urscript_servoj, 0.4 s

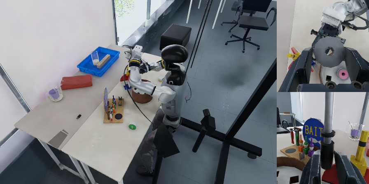R joints -28 -71 51 6 76 -38 44, 302 -120 159, 49 87 9, 87 -49 4, 17. L joints -112 25 -52 20 -57 66 -52, 271 -118 270, 0 -70 -71, -100 4 -4, 40. Camera -102 813 966, 26 -66 -70, -93 -38 1
servoj([-0.4832, -1.2368, 0.8926, 0.1050, 1.3178, -0.6641, 0.7608]) # right
rq_move(203) # right
servoj([-1.9617, 0.4436, -0.9079, 0.3457, -0.9912, 1.1492, -0.9101]) # left
rq_move(130) # left

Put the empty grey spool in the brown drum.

rq_move(255) # right
servoj([-1.7253, 0.4815, -0.7760, -0.0349, -1.1856, 1.2633, -0.6261]) # left
rq_move(255) # left
